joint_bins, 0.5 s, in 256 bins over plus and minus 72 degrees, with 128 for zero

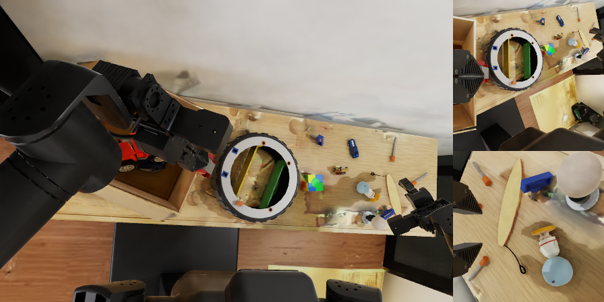R joints -7 -130 57 -108 22 -6 22, 300 -695 106, 29 -43 -86, 81 59 -2, 41. L joints 6 137 29 -111 85 10 -77, 314 113 419, -20 -54 -82, -94 34 0, 0. Camera 277 230 1019, 9 -27 -96, 8 -96 28

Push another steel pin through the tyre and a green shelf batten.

129 140 137 140 136 148 119 97 128 128 128 128 128 128 128 0
